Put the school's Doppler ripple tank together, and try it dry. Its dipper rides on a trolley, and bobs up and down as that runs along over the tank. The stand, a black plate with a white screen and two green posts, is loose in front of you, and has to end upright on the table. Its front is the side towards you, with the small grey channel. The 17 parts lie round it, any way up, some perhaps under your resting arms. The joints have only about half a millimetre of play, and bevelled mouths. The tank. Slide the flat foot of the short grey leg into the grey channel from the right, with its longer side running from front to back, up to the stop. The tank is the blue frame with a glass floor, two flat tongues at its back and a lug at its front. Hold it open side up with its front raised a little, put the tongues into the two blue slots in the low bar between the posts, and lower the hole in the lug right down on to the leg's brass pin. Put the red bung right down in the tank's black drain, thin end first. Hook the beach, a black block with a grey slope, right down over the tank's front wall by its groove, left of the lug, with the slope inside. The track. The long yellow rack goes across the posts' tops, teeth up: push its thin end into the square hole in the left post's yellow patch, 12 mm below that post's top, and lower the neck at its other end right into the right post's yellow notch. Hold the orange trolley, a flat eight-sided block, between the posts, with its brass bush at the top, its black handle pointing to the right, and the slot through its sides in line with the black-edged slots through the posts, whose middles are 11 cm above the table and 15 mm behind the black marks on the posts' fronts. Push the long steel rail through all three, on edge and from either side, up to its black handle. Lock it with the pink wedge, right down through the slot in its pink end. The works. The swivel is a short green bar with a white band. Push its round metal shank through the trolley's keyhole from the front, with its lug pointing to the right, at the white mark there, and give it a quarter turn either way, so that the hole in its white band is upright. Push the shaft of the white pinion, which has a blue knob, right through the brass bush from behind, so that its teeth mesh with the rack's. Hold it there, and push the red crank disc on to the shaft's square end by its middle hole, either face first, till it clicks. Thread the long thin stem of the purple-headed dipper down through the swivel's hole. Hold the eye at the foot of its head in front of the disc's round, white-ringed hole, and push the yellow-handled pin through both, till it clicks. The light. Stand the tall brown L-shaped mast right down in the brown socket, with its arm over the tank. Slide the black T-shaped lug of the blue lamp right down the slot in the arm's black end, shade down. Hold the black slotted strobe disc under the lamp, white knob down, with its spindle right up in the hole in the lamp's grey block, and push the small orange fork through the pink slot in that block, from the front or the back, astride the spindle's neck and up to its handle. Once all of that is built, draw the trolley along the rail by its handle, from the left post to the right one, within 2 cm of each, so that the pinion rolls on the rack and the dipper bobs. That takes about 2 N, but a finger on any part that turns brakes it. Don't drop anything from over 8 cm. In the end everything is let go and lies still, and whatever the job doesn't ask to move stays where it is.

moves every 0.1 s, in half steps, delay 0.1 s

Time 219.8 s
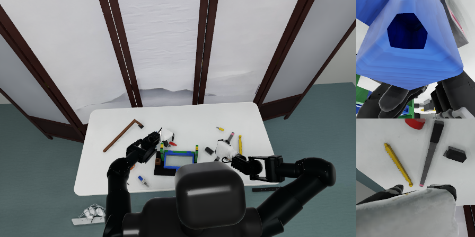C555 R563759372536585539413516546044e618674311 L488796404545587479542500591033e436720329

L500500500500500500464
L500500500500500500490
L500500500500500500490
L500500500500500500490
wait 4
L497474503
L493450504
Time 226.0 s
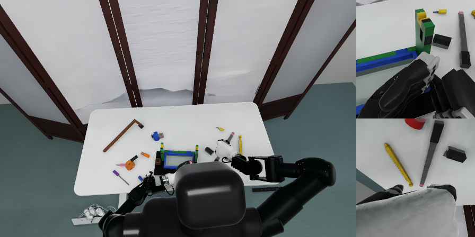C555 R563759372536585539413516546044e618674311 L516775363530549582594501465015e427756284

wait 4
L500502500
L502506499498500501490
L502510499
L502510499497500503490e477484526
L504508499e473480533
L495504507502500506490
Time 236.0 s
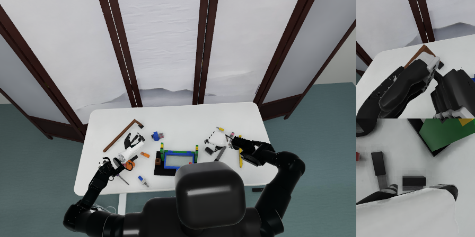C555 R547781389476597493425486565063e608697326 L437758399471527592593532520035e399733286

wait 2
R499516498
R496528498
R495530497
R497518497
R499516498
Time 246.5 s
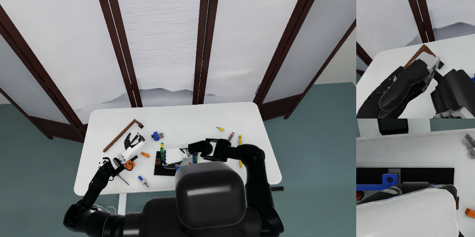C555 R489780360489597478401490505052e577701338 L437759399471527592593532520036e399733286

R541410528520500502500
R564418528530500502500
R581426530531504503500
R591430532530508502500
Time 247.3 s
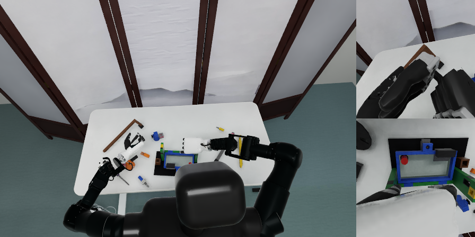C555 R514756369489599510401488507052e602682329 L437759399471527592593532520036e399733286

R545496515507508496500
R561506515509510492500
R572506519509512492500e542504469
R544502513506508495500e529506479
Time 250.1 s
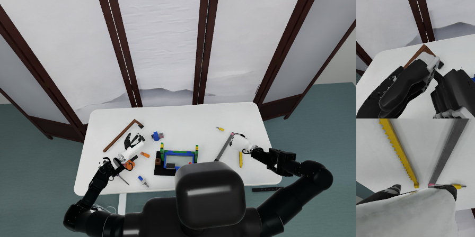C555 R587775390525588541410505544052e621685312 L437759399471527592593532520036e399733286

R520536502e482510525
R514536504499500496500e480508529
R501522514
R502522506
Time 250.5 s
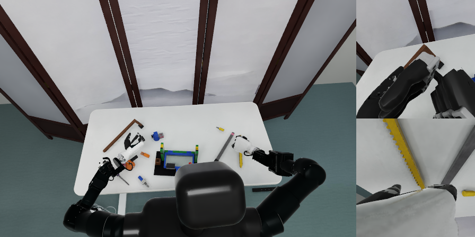C555 R591781391528587541411507545052e619688316 L437759399471527592593532520036e399733286

R508524501
R506520501500500497500
R503516500e482500520
R504516499e481498521
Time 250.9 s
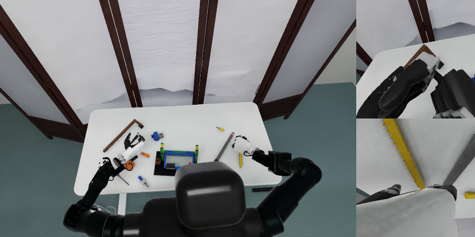C555 R593785392529587541411508545052e617691318 L437759399471527592593532520036e399733286

R494504512
R501510507
R503510500
R500506497
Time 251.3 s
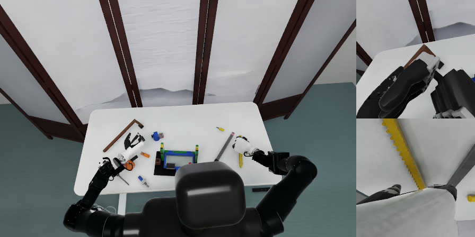C555 R594787393529586542411508545052e615691320 L437759399471527592593532520036e399733286

R499504498
R499504498e492498506
R499504498
R494498502
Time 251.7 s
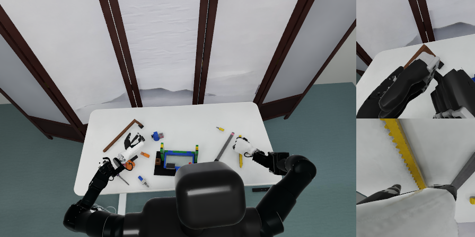C555 R594788393529587541411508545052e615691321 L437759399471527592593532520036e399733286

hold
hold
hold
hold
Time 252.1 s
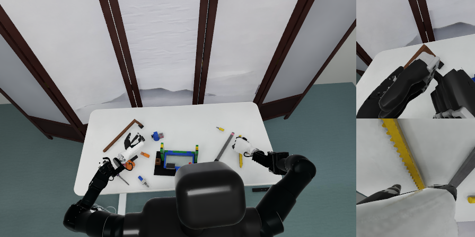C555 R594787393529586541411508545052e614691321 L437759399471527592593532520036e399733286

hold
hold
R501514504502500499478
R505526509502500499478
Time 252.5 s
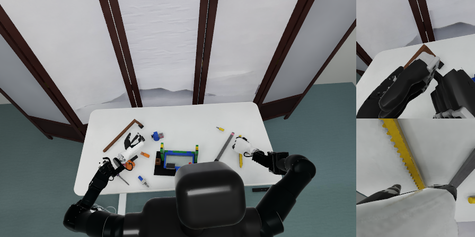C555 R594788393529586542411508545049e614691321 L437759399471527592593532520036e399733286

R505532506499500498491
R504520502
R501516502
R503516503
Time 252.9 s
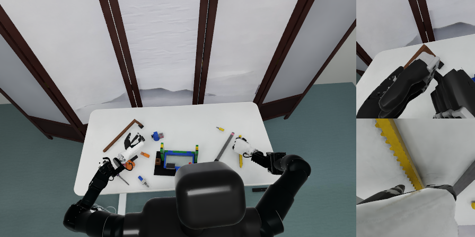C555 R595792395530586542411509545035e612695323 L437759399471527592593532520036e399733286

R503516503
R503514503
R503512503
R503512500
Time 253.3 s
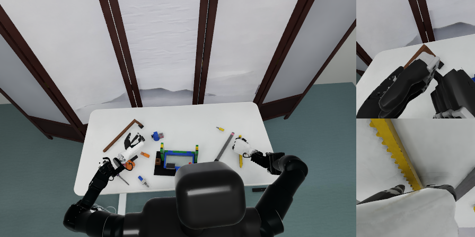C555 R595794395530586542411509545035e612698324 L437759399471527592593532520036e399733286

R504514502
R501510502e491508508
R500504500e492502506
hold
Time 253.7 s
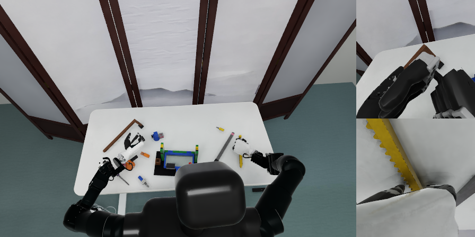C555 R596796396529586542411509545035e611699324 L437759399471527592593532520036e399733286

hold
hold
hold
R502502499500500500465
R500500500500500500465
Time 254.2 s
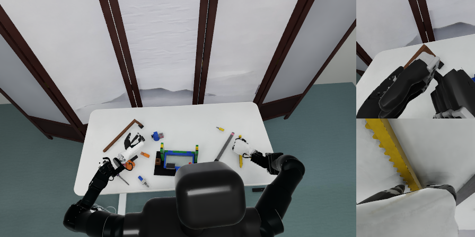C555 R595796396529586542411509545027e610699325 L437759399471527592593532520036e399733286

R500500500500500500486
R502502499500500500486
R502502499500500500486
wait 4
R497476497 L520490489504502502488
R495454491 L539482478508506504488
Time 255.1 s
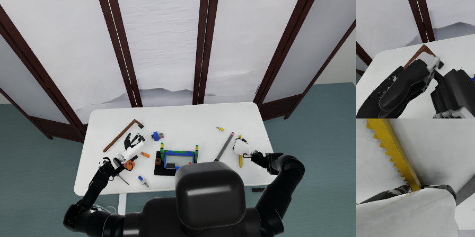C555 R595796395529586541411509545018e611698324 L438758399471527592593532520036e399733285

R481430495503510516490 L566472464514514504500
R466422497501518530490 L584464455518516506500
R445426496500522541490 L593460450519516508500
R432432496499524550490 L594460451519518508500
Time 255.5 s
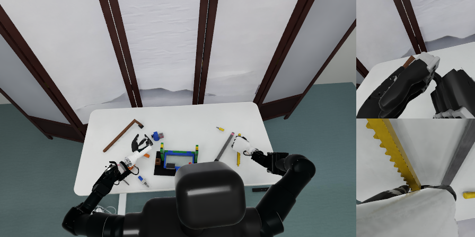C555 R589784393519590539415496552018e614691321 L452751392478514597593534516029e399734283

R427442493497522554490 L594458451518518506500
R430446493496520552490e527510470 L593456453518516506500
R428450491495520551490e527518470 L594456451521518506500
R442466480490520552490 L594456451521518506500
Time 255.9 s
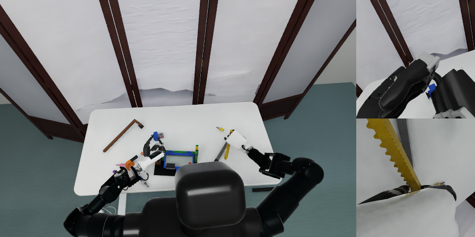C555 R572771393489592537431466564018e618689316 L471743382490500600592538509029e400736283

R436462485490516554490 L594454451519516505500
R431456489490514554490 L596450453519518505500
R429456488489510553490e513536484 L596450453519518505500
R426458488487508554490e513546484 L596450453521518506500
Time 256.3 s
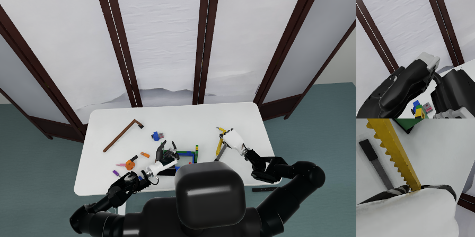C555 R558760391457583535458447574018e620693314 L490734372503485599590542504029e404739286

R441478478482508554490 L597450452521518506500
R432470483485504554487 L596450453521518506500
R425460487487502554487 L582456459518516503500
R426468483482502554487 L567462466514514501500
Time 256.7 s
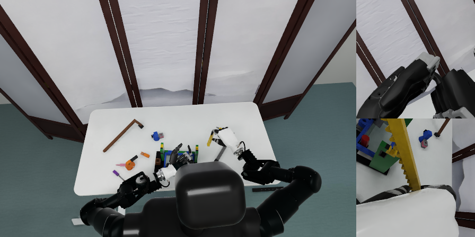C555 R543750390428562531484442580017e621702313 L509725363516472595588547500029e411743294

R427474480479498553490 L548474474510510502500
R424464482482494554490 L535478482508506501500
R422464484480494555490 L518488490
R419460486480492555490e463582496 L506496495
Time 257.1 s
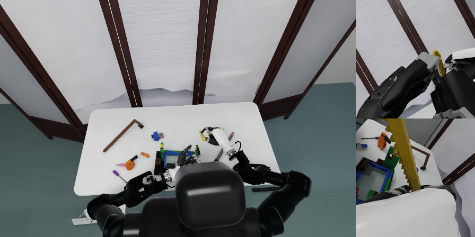C555 R529741388409533524505451587017e618715312 L518720358521465591587549498029e416745298

R429466486484492547490e462576492
R442482486483492537490
R457482491489494527490
R468482495494496518490e474542490
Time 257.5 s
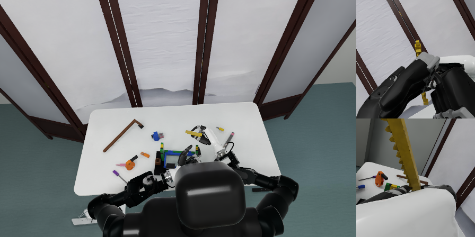C555 R516734386402506517514465592017e611728312 L518720358522465591587548498029e417745299

R485490497498498510490e484532487
R493506495
hold
hold
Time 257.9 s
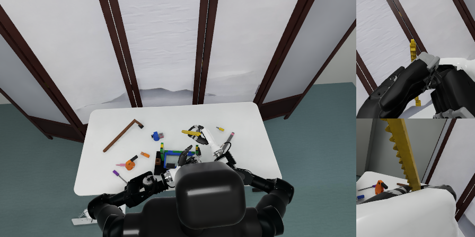C555 R513733386401500516515467593017e609732311 L519720358522465591587548498029e417745299

hold
L504486515490498498510
L508474529479496494510
L508468529488496492500
L508478522
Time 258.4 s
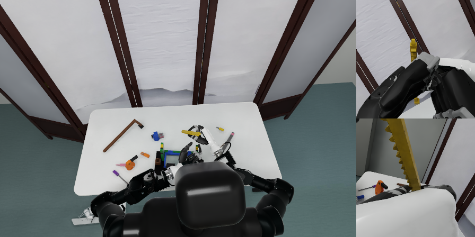C555 R513733386401500516515467593017e609732311 L519718362519473594589546495031e420745301

L505490522
L505492519499500498500
L503494516
L503494516
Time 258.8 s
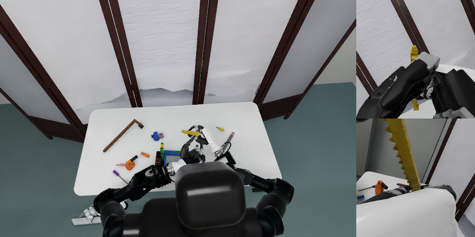C555 R513733386401500516515467593016e609732311 L520716365518474595589545495031e422745304

L503494516497500500500
L503492516
L500494510
L499496506
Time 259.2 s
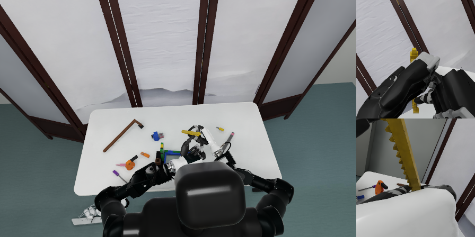C555 R513733386401500516515467593016e609732311 L521715368519475595589545494031e423744306

hold
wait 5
L502498509
L504496515
L503494516
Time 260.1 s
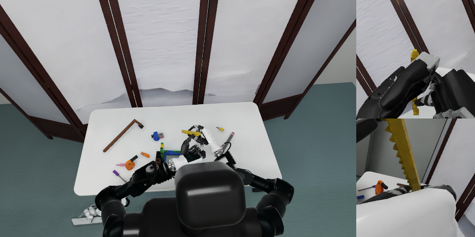C555 R513733386401500516515467593016e609732311 L521714369518475595589545494031e423744307

L503494513
L503496513
L503496513
L503496513
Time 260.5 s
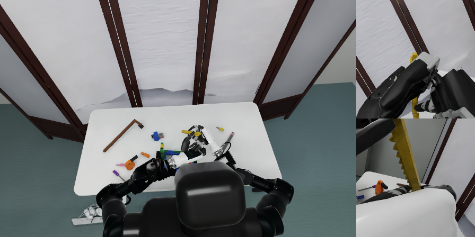C555 R513733386401500516515467593016e609732311 L522713372518475595589545494031e424743309

L501498507
hold
hold
hold
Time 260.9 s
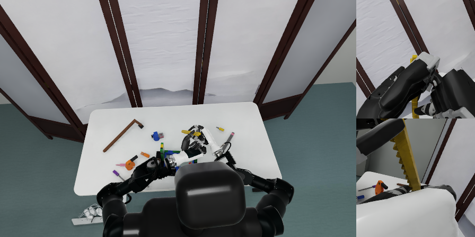C555 R513733386401500516515467593016e609732311 L522713374519475595589545494031e425742310

L500500500500498500467
L500500500500498500467
L502498499502500499493
L502498499500500500495
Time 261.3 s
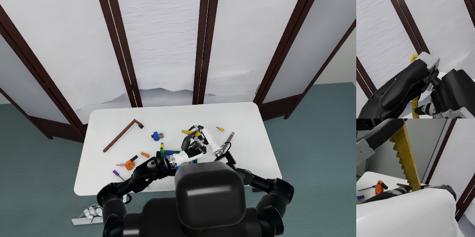C555 R513732386401500516515467593016e609732311 L522713374518475595589545495010e425742310

L502500499500500500495
L502500499500500500495
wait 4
R500502500499500498531
R500502500499500498531
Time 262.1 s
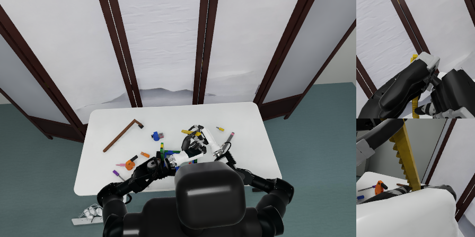C555 R513732386401500516515467593018e609732311 L522713374518475595589545495010e425742310

R500500500500500500518
R502498499500500500505
hold
hold
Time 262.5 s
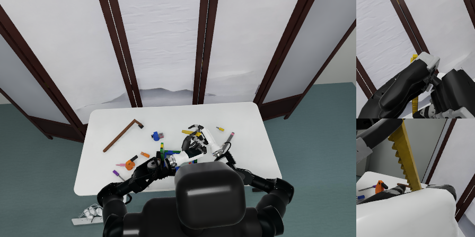C555 R513733385401500516515468593036e609732311 L522713374518475595589545495010e425742310

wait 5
R519500498
R535500495
R537504495
R523506497e508520468
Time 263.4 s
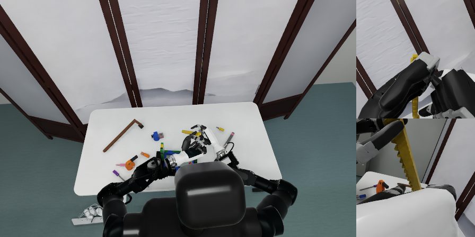C555 R517732385401500516515468593036e611731308 L522713374518475595589545495010e425742310

R519504498e502526465
R515514490
R515506493
R516502497
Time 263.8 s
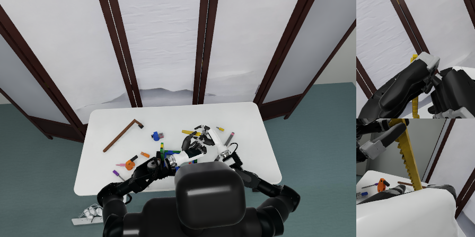C555 R521733384401500516515468593036e613734303 L522713374518475595589545495010e425742310

R514502499e501512479
R513500497e499516477
R508508494
R509504495
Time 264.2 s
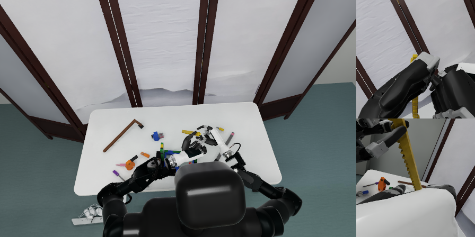C555 R524732384401500516515467593036e614735300 L522713374518475595589545495010e425742310

R506502498
hold
hold
hold
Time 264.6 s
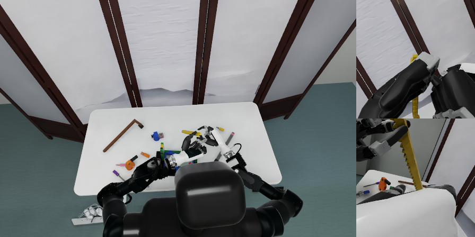C555 R525733383401500516515468593036e614735299 L522713374518475595589545495010e425742310

L495492491511500507494
L489486480523502512494
L486478467534504519494
L483474460541506526494
L479476458541506528494
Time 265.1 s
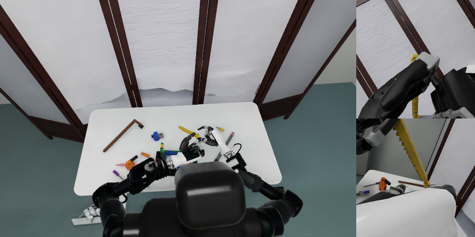C555 R525733383401500516515468593037e614735299 L520709369523459588584554503010e420739309

L472482463538504528494
L472498479534500529494
L469516494528496531494
L472528507528498537494
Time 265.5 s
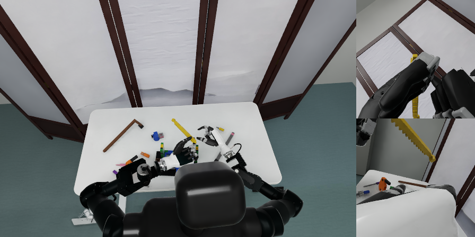C555 R525733383401500516515468593037e614735299 L514706363534443575572567518010e410731307

L475536517530498543494
L476538527529496546494
L479538525528498544494
L479534525528500544494
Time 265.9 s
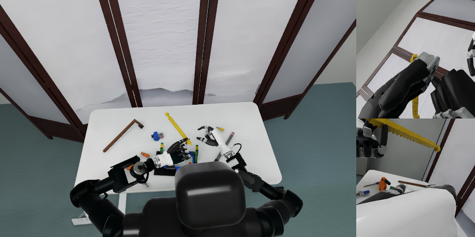C555 R525733383401500516515468593037e614735299 L510713366552441562549580535010e404722307

L480534526527502545494e485436513
L482530525527504545494e489432514
L480522526529504546494
L482524525528506547494
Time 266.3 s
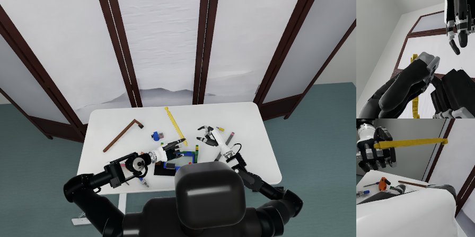C555 R525733383401500516515468593037e614735299 L506721370571451550523583550010e401711309

L483526524525508547494
L482524525525508547494
L483524524525508547494
L486520521522508539494
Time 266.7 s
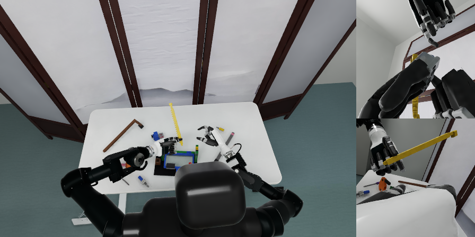C555 R525733383401500516515468593037e614735299 L503728374588471537498576565010e402702312

L488516517517506533494
L494512512512506524494e512466511
L498506510508504516494e510470510
L501498504506502508494
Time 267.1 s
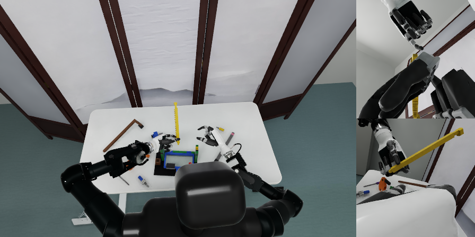C555 R525733383401500516515468593037e614735299 L500732377594487531485567572010e404695314

hold
hold
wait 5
L497508505504504512494
L493516511509506524494
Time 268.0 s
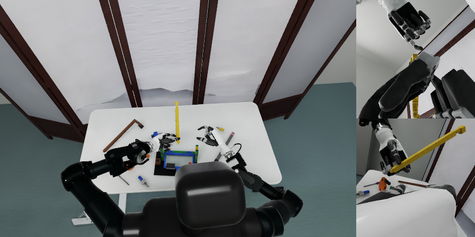C555 R525733383401500516515468593037e614735299 L500732378595490530483565574010e405693315

L490520519518510537494
L486526521521514548494
L486526524522516549494
L487526526522516549494e549440522
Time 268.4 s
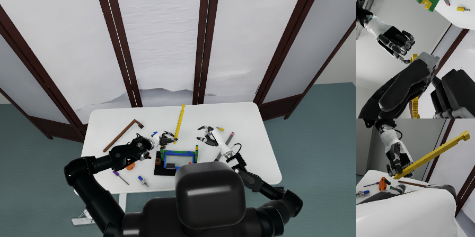C555 R525733383401500516515468593037e614735299 L497739381596516522473549583010e410686318

L489528524520518550494e559436522
L493518526522520552494
L492528522519520552494
L492536519519522552494
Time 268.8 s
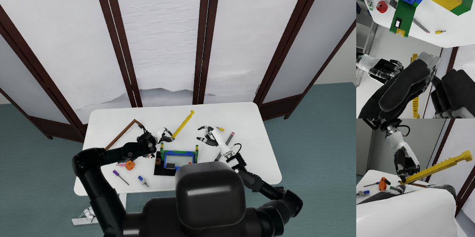C555 R525733383401500516515468593037e614735299 L493746386586549515470525592010e421676322

L494542508516524551494e585458516
L497546500512524550494e595456513
L510534487512530550494
L513536474511534548494
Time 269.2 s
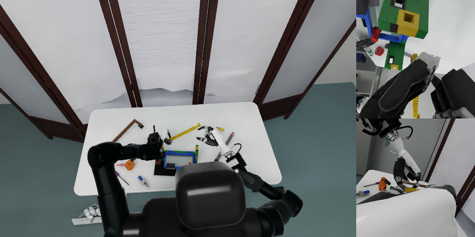C555 R525733383401500516515468593037e614735299 L490756387564576509481505598010e437669325

L508540465508534545494
L504540463506532542494e587482493
L495526475503520526494e564482489
L492508491502508512494
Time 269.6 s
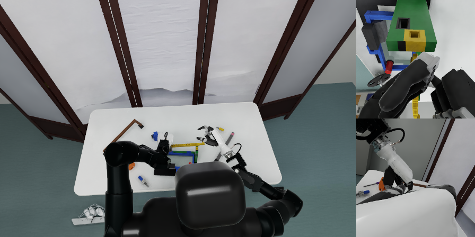C555 R525733383401500516515468593037e614735299 L491764381540592502503497600010e451666325

L484504500
L487502500
L492500499
L496500501
